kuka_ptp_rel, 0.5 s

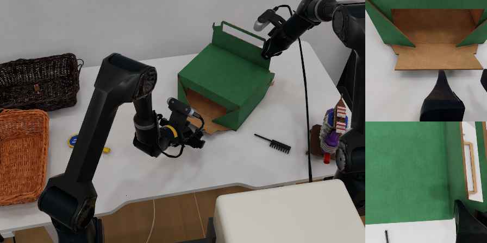R joints -5 120 -83 31 40 -70, 477 -275 179, 32 30 -90, 69 -73 1, 2. L joints -41 138 -47 5 -55 0, 323 -16 64, 57 -60 -56, -73 -68 -1, 51. Camera -399 157 989, 63 -12 -77, -19 -98 0

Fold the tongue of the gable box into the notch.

R: PTP_REL {A1 0.01, A2 -0.10, A3 0.19, A4 0.05, A5 -0.08, A6 -0.06}
R: GRIP(0.0)
L: PTP_REL {A1 3.33, A2 1.40, A3 -0.04, A4 3.39, A5 -1.22, A6 0.01}
L: GRIP(80.3)
